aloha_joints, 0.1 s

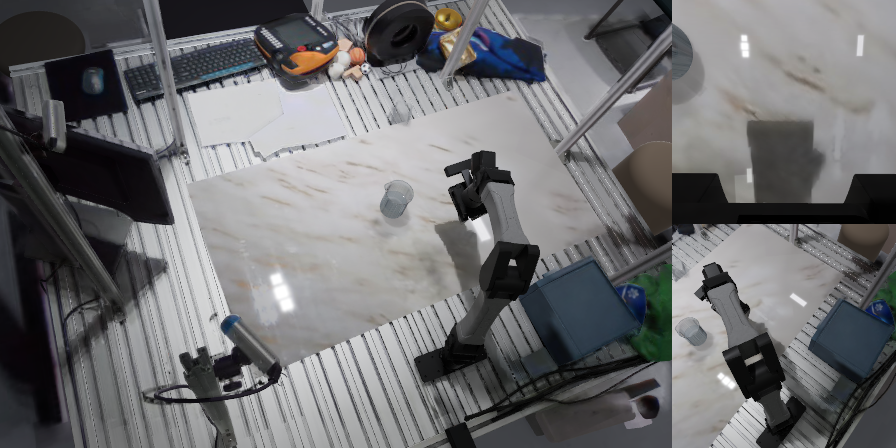R joints -24 108 94 -63 3 -25, 329 -173 124, 19 -14 -97, 0 -99 14, 32. Camera -87 587 1399, 36 -27 -89, -35 -93 14
[-0.411, 1.890, 1.641, -1.094, 0.050, -0.431, 0.44]

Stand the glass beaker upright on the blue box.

[-0.251, 1.890, 1.713, -1.019, -0.014, -0.151, 0.50]
